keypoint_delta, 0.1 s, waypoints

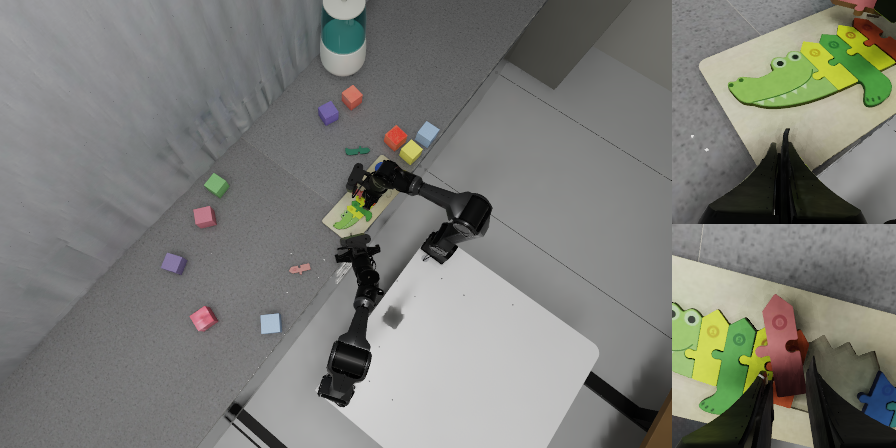R 107 1316 479, -20 97 11, 41 -2 91, 21. L 52 1348 327, -23 63 74, 97 5 25, 0. Camera 1365, 0 96 27, 100 0 0

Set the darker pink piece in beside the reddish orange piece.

R521510488497496542504495514 L500503499498500499498500499
